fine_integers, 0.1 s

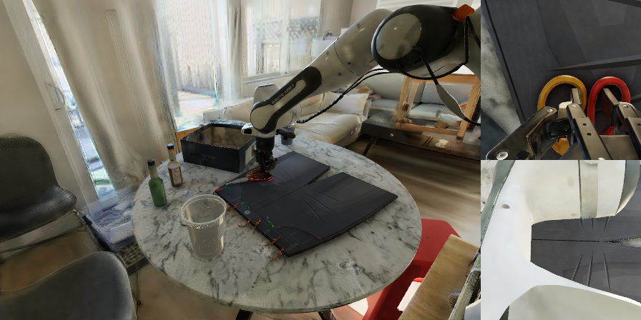R 718 -57 33, 0 0 -100, -99 16 0, 28. Camera 112 516 515, 72 -53 -45, -61 -79 -3
71758,-5686,3309,20326,-23870,2,2783

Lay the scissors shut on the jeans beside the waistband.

71941,-5460,3307,20379,-23935,-24,0
